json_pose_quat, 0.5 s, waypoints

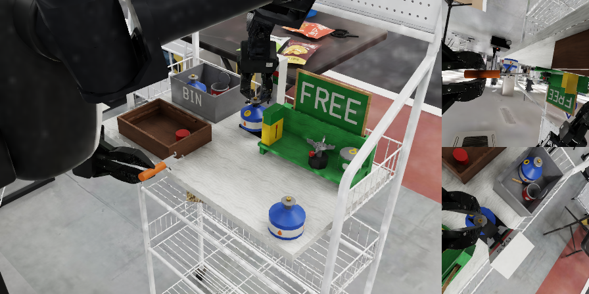R 534 -65 157, 31 25 -92, 64 -77 1, 21. L 182 -69 129, 40 -92 -4, 18 3 98, 17. Camera -295 -693 720, 61 55 -57, 67 -75 0
{"right": {"position": [0.534, -0.065, 0.157], "rotation": [0.067, -0.920, -0.334, -0.192], "gripper": 0.021}, "left": {"position": [0.182, -0.069, 0.129], "rotation": [0.687, 0.691, 0.208, 0.080], "gripper": 0.017}}

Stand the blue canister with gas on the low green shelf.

{"right": {"position": [0.535, -0.064, 0.164], "rotation": [0.065, -0.921, -0.334, -0.191], "gripper": 0.000}, "left": {"gripper": 0.000}}
